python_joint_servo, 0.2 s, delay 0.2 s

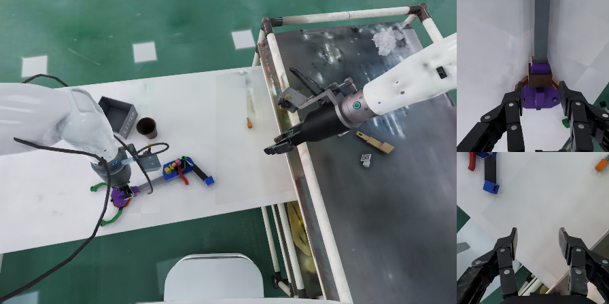R joints 91 -43 -64 80 -90 -76 69, 360 -166 203, 3 42 -91, 71 -65 -28, 50. L joints -92 61 103 -81 113 70 -85, 259 286 63, -11 16 -98, -90 -43 3, 42. Camera 138 0 809, 32 -6 -95, -2 -100 5
right.servo_j([1.587, -0.747, -1.110, 1.391, -1.579, -1.328, 1.209])
right.gripper.move(0.050)
left.servo_j([-1.611, 1.058, 1.798, -1.411, 1.974, 1.216, -1.482])
left.gripper.move(0.042)

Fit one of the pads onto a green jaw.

right.servo_j([1.683, -0.597, -1.091, 1.390, -1.590, -1.408, 1.207])
left.gripper.move(0.043)
